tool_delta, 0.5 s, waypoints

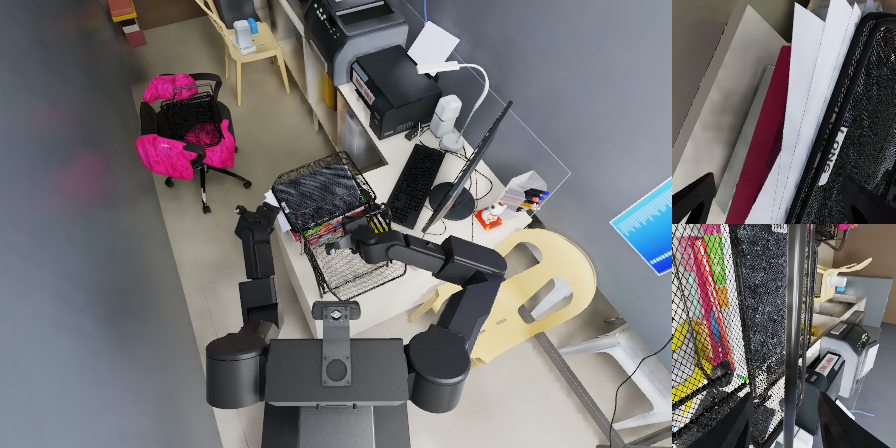R 36 950 545, -36 55 75, -24 -84 49, 40. L -217 1125 667, 39 70 59, 39 -71 58, 79. Camera 1251, 0 87 50, 100 0 0

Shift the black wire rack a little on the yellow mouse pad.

R500501500500500500460 L500500500500500500501
